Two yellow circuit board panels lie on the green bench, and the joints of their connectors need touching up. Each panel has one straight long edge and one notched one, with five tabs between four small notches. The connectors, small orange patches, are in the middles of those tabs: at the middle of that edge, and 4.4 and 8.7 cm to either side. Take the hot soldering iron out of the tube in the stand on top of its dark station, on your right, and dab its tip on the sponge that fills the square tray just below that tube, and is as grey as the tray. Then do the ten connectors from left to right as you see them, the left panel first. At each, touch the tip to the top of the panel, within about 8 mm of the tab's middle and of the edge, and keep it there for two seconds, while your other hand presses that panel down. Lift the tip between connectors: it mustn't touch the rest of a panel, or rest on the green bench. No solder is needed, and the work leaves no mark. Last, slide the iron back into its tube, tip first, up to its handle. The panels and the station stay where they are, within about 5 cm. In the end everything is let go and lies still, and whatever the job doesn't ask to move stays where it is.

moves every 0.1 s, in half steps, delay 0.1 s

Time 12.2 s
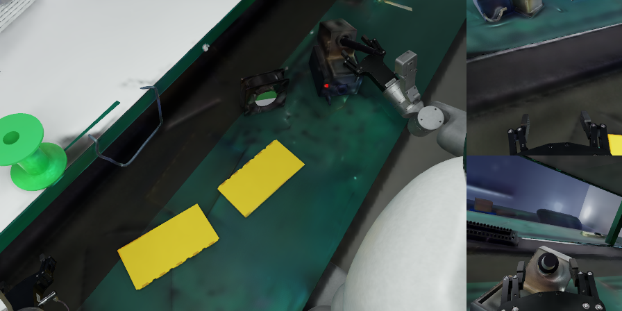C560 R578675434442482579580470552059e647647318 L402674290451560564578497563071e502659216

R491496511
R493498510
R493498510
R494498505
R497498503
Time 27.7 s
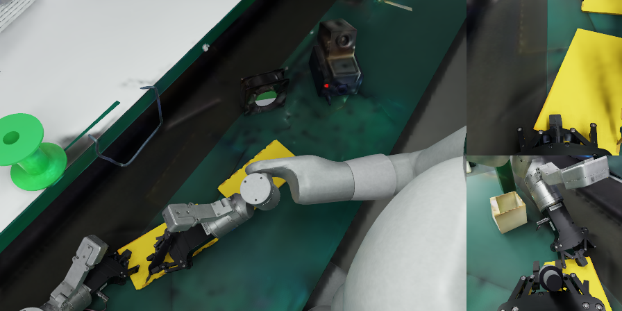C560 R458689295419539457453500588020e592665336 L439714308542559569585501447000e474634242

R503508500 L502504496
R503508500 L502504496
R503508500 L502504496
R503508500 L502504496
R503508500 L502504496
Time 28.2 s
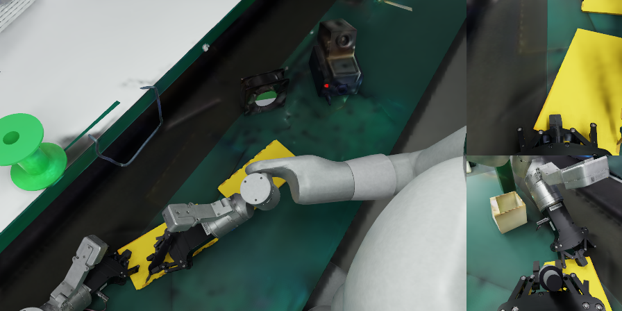C560 R458689295419539457453500588020e592665336 L439714308542559569585501447000e474634242

R503508500 L502504496
R503508500 L502504496
R503508500 L502504496
R503508500 L502504496
R503508500 L502504496
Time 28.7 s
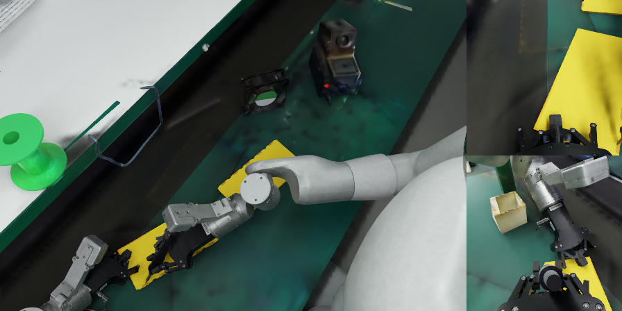C560 R458689295419539457453500588020e592665336 L439714308542559569585501447000e474634242

R503508500 L502504496
R503508500 L502504496
R503508500 L502504496
R504496502 L502504496
R504482502 L502504496
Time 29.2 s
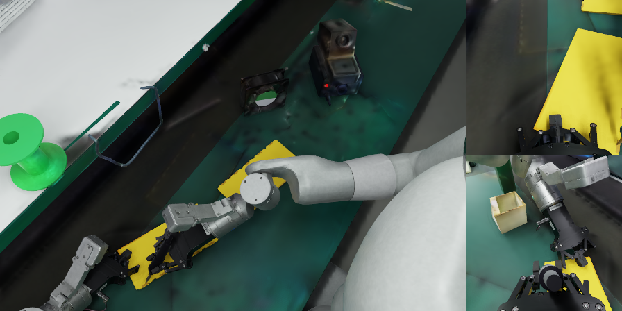C560 R458689295419539457453500588020e592664336 L439714308542559569585501447000e474634242

R517478509 L502504496
R523478514 L502504496
R526488517 L502504496
R517492509 L502504496
R512496508 L502504496
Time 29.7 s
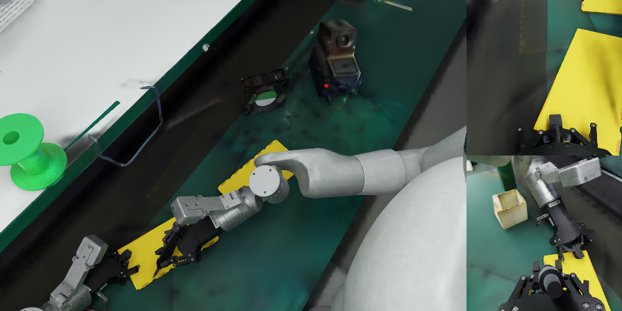C560 R463686298419541457453500588020e596664338 L439714308542559569585501447000e474634242

R512498508 L502504496
R512498508 L502504496
R511496506 L502504496
R508496506 L502504496
R504500504 L502504496
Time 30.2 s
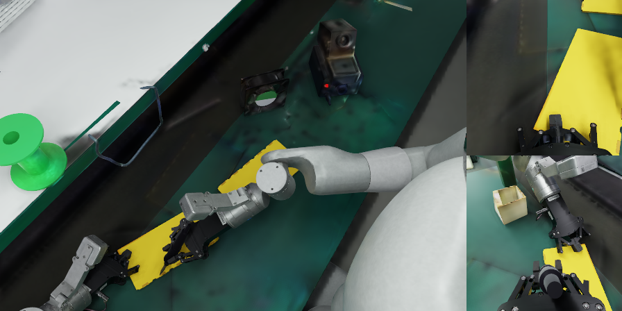C560 R466687300419541457453500588020e599664339 L439714308542559569585501447000e474634242

R500502500 L502504496
L502504496
L502504496
R499494499 L502504496
R499496499 L502504496
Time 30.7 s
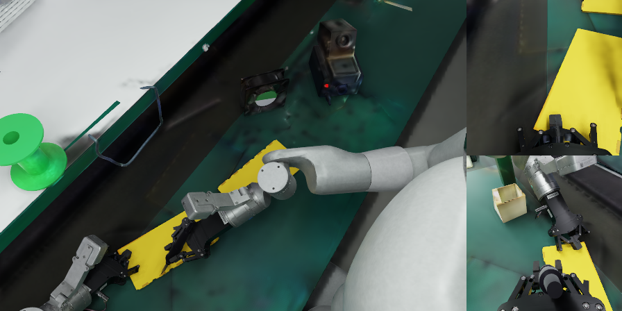C560 R467688300419541457453500589020e600664339 L439714308542559569585501447000e474634242

R499496499 L502504496
L502504496
L502504496
L502504496
R501504501 L502504496
R506508503 L502504496
R507514505 L502504496
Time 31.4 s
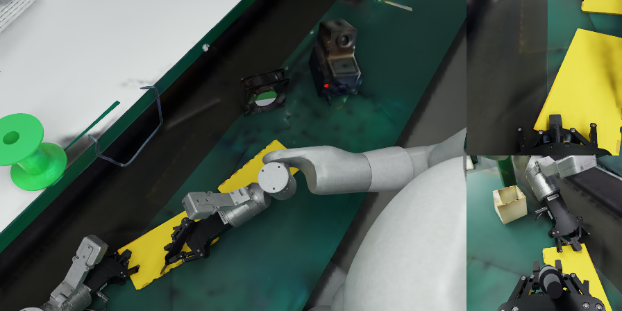C560 R467688300419540457453500588020e600664339 L439714308542559569585501447000e474634242

R508518506 L502504496
R508516506 L502504496
R505514506 L502504496
R504512504 L502504496
R504512504 L502504496
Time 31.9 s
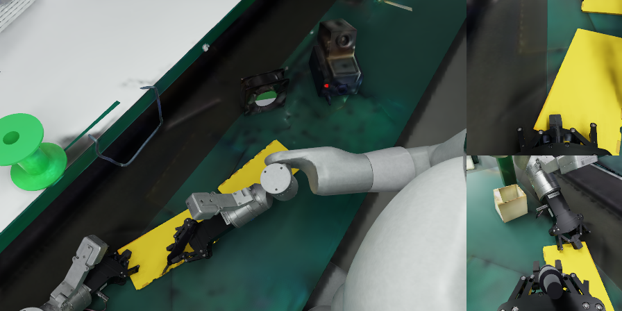C560 R468689300419539457453500588020e602664339 L439714308542559569585501447000e474634242

R504512504 L502504496
R504512504 L502504496
R504512504 L502504496
R504510504 L502504496
R504510504 L502504496
R504510504 L502504496
R503510503 L502504496
R503510503 L502504496
R503510503 L502504496
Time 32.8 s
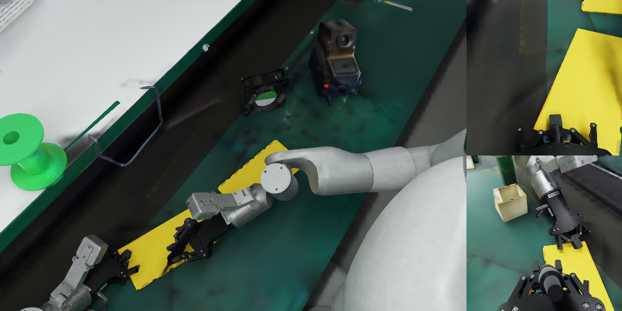C560 R468689300419539457453500588020e602664339 L439714308542559569585501447000e474634242

R503510503 L502504496
R503510503 L502504496
R503510503 L502504496
R503510503 L502504496
R503510503 L502504496
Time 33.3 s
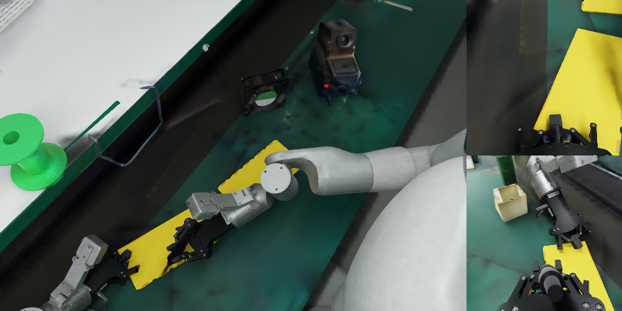C560 R468689300419539457453500588020e602664339 L439714308542559569585501447000e474634242

R503510503 L502504496
R503510503 L502504496
R503510503 L502504496
R503510503 L502504496
R503510503 L502504496
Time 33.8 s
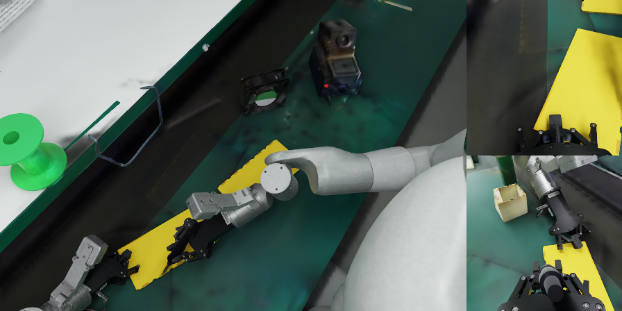C560 R468689300419539457453500588020e602664339 L439714308542559569585501447000e474634242

R503510503 L502504496
R503510503 L502504496
R503510503 L502504496
R503508503 L502504496
R504496504 L502504496
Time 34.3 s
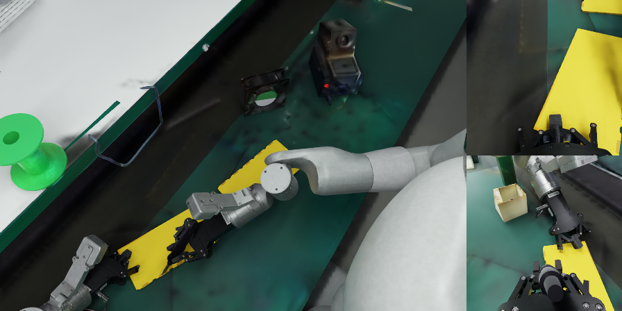C560 R468689300419539457453500588020e602663339 L439714308542559569585501447000e474634242

R504482504 L502504496
R521478516 L502504496
R532478523 L502504496
R530488521 L502504496
R525494515 L502504496
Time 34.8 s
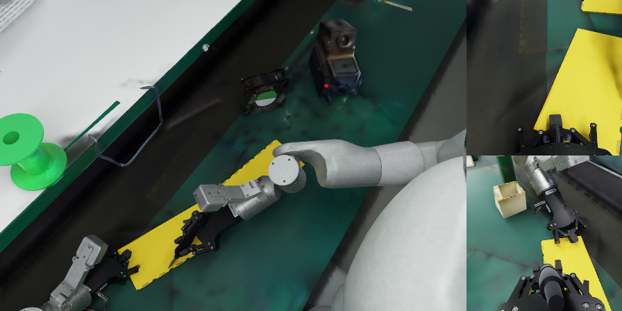C560 R472687304419541457454500589020e606662341 L439714308542559569585501447000e474634242

R521500514 L502504496
R518502514 L502504496
R512498508 L502504496
R506500503 L502504496
R503504500 L502504496
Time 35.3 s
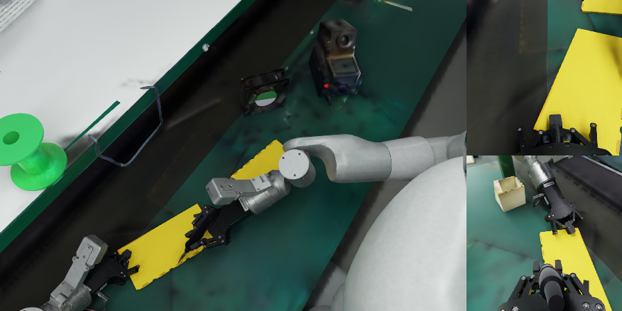C560 R477688307419541458454500589020e611661343 L439714308542559569585501447000e474634242

R501508501 L502504496
R504510502 L502504496
R504510502 L502504496
R504510502 L502504496
R503508500 L502504496
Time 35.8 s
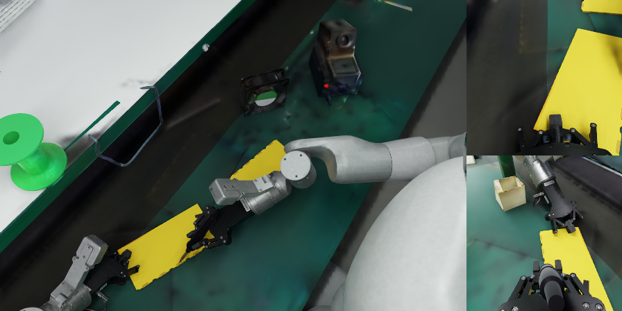C560 R478689307419539457453500588020e612661343 L439714308542559569585501447000e474634242

R501508501 L502504496
R501508501 L502504496
R501508501 L502504496
R503508500 L502504496
R503508500 L502504496
R501508501 L502504496
R501508501 L502504496
R501508501 L502504496
R503508500 L502504496
R503508500 L502504496
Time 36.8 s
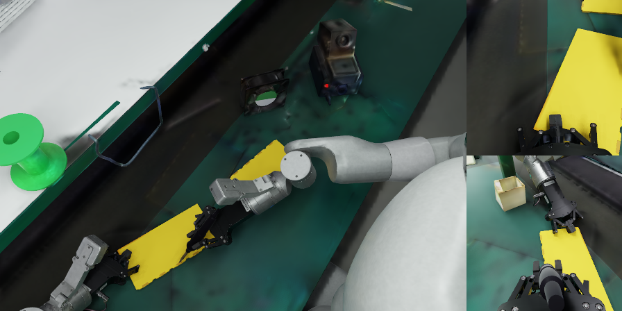C560 R478689307419539457453500588020e612661343 L439714308542559569585501447000e474634242

R501508501 L502504496
R501508501 L502504496
R501508501 L502504496
R501508501 L502504496
R501508501 L502504496
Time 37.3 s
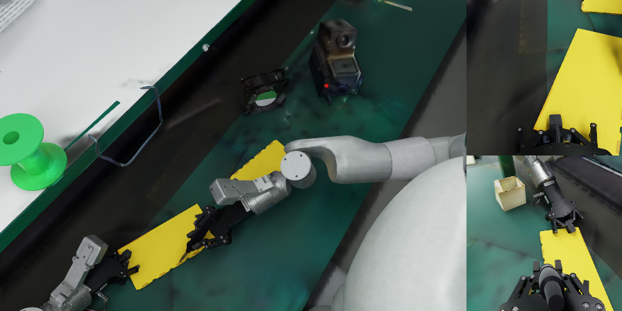C560 R478689307419539457453500588020e612661343 L439714308542559569585501447000e474634242

R503508500 L502504496
R501508501 L502504496
R501508501 L502504496
R503508500 L502504496
R501508501 L502504496
